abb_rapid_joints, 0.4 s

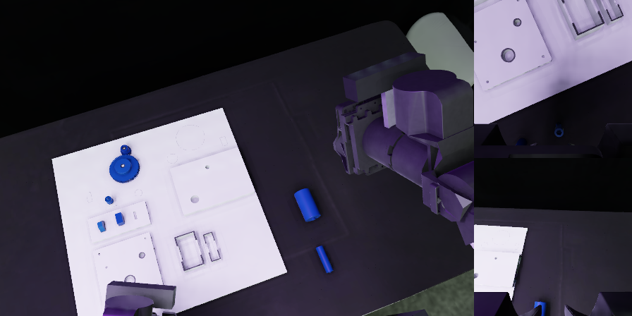R joints 0 72 73 -41 0 0, 340 -248 230, 76 1 -65, 0 -100 0, 28. L joints -29 70 42 -43 -2 0, 190 154 51, 31 -13 -94, -47 -88 -3, 37. Camera 157 10 761, 39 -16 -91, -40 -92 -1
T_ROB_R: MoveAbsJ [0.2,71.9,72.6,-41.0,-0.2,0.3], vmax, fine, tool0;
T_ROB_R: g_MoveTo 27.9;
T_ROB_L: MoveAbsJ [-28.6,69.5,41.8,-42.6,-2.0,0.0], vmax, fine, tool0;
T_ROB_L: g_MoveTo 37.5;

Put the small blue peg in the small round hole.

T_ROB_L: MoveAbsJ [-28.9,68.5,42.4,-42.0,-0.3,-0.2], vmax, fine, tool0;
T_ROB_L: g_MoveTo 38.4;
